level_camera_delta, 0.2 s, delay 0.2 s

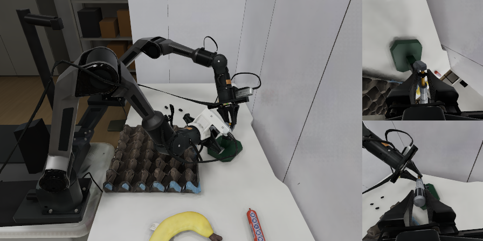R 113 448 618, 64 30 71, 63 33 -70, 24. L 186 481 707, 19 83 -53, 74 -47 -47, 21. Camera 598, 0 56 83, 100 0 0

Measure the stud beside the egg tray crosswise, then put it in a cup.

R499501500579537589494 L500500500500500500489
